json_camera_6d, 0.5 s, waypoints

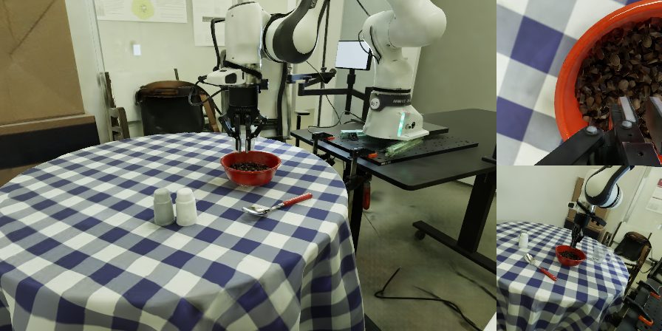R -13 -46 826, 0 94 35, 99 4 -11, 16. Camera 347, 0 -93 -37
{"arm": {"position": [-0.013, -0.046, 0.826], "rotation": [0.115, -0.350, 0.930, 0.993, 0.039, -0.108], "gripper": 0.016}}

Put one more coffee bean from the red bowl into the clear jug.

{"arm": {"position": [-0.015, -0.008, 0.846], "rotation": [0.112, -0.363, 0.925, 0.994, 0.037, -0.105], "gripper": 0.017}}
